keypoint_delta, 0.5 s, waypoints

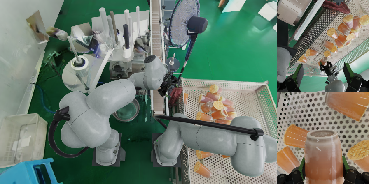R 643 1228 131, -28 96 7, 88 23 41, 72. L 219 904 463, 49 87 -12, 70 -31 64, 87. Camera 1178, -1 89 45, 100 1 0

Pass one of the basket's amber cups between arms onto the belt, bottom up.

R471440555516499521448483513 L555513507509491491523482474
